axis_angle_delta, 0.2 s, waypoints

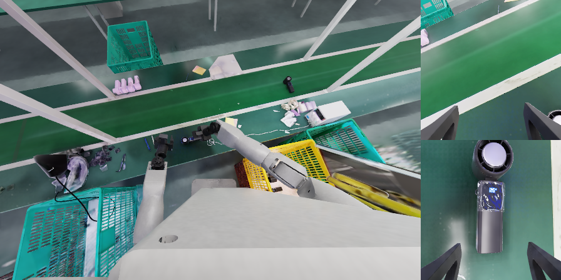R 485 127 99, 6 56 -83, 93 27 25, 62. L 441 336 197, 93 2 -38, -8 -96 -27, 61. Base. Camera 162 58 919, 33 -1 -94, 0 -100 1

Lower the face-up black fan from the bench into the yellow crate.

right position: -0.5 1.3 -2.7; rotation: 0.79 0.57 0.23 2.8; gripper: 6.3
left position: 0.0 0.0 0.0; gripper: 6.2
